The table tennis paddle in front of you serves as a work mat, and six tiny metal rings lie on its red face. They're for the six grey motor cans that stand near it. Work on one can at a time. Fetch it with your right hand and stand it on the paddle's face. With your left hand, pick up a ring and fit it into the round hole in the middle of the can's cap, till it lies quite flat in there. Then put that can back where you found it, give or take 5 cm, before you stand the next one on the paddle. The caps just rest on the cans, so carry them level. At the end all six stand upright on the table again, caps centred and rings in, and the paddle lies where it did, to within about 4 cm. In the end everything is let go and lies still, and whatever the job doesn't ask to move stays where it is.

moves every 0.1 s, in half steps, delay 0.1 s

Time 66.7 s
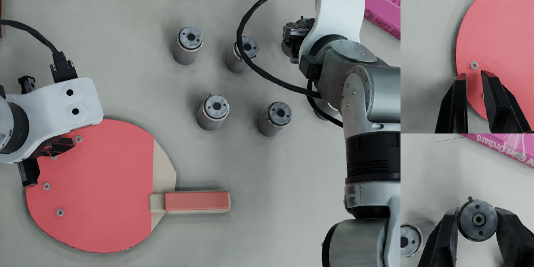C573 R561672331501578563600502496031e560624260 L495679296548586516530500405013e445623255

R504512504
R502512502
R504510502
R502508504
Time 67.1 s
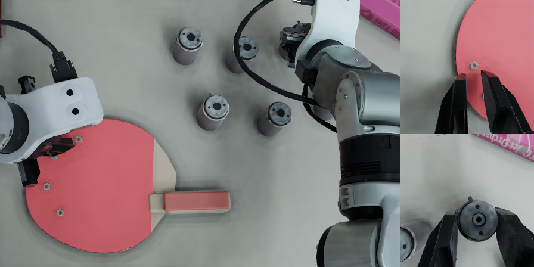C573 R561674331501577563600502496031e559626260 L495679296548586516530500405013e445623255

R502506504
R506506502
R506504502
R504504502
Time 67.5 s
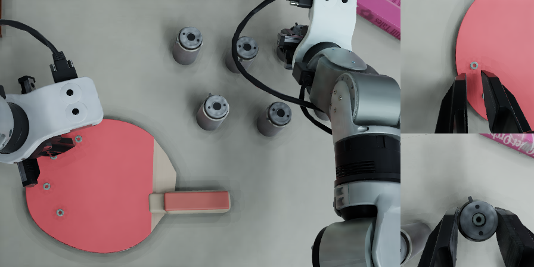C573 R561676331501577564600502496031e559626260 L495679296548586516530500405013e445623255

R502502502
hold
R502500500
hold
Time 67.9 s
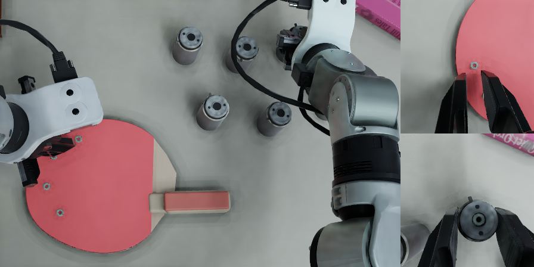C573 R561677331501577564600502496031e558627260 L495679296548586516530500405013e445623255

hold
R502500500500500498516
R502500500500500498516
R502498500500500498510
